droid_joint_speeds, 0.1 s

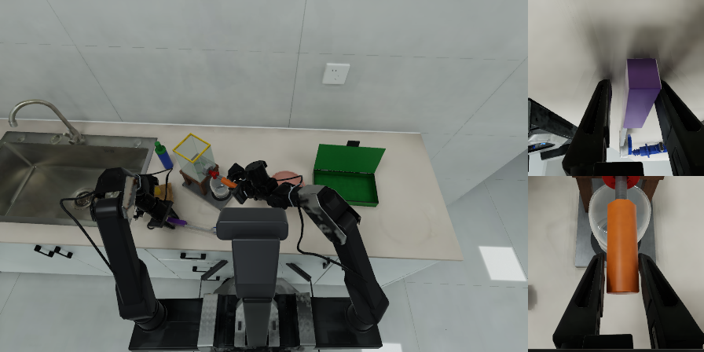R joints 47 124 -86 -7 1 -13, 380 86 140, 46 66 -59, 83 -55 2, 22. L joints 8 118 -61 31 -22 -67, 293 318 14, -7 -36 -93, 98 -22 1, 32. Camera -95 -14 981, 52 -1 -85, 0 -100 1

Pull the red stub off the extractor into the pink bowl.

[-0.01, -0.09, 0.19, -0.11, 0.00, 0.00, 1.00, 0.00, 0.00, 0.00, 0.00, 0.00, 0.00, 0.69]
